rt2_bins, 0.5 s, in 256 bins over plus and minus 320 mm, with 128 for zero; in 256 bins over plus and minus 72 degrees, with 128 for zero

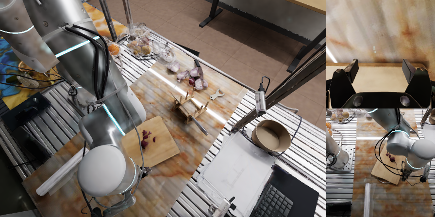R 546 -137 39, 1 0 -100, -37 -93 0, 76. Camera 658 -83 790, -31 34 -89, 75 67 0

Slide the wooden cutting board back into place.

0 129 129 126 128 128 127 54
